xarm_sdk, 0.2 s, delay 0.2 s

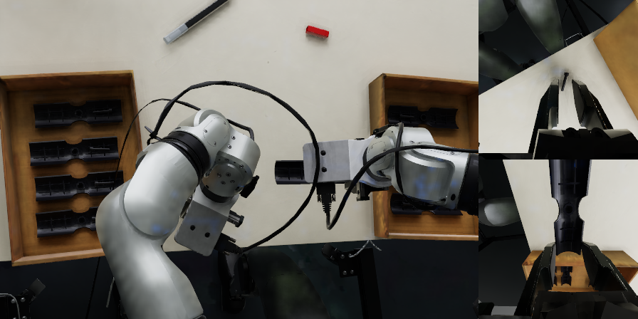R 246 -97 93, 0 -1 -100, 100 1 0, 32. L 186 110 12, -39 20 -90, 44 90 1, 17. Camera 161 223 847, 13 -21 -97, -2 -98 21
right.set_servo_cartesian([245.8, -96.9, 92.6, -179.8, 0.6, 90.6])
right.set_gripper_position(332)
left.set_servo_cartesian([186.3, 110.0, 12.4, 179.5, -25.7, 153.8])
left.set_gripper_position(180)

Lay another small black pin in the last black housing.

right.set_servo_cartesian([245.8, -97.1, 92.7, -179.7, 0.7, 90.5])
right.set_gripper_position(215)
left.set_servo_cartesian([184.4, 109.7, 5.9, 179.9, -25.8, 153.5])
left.set_gripper_position(0)
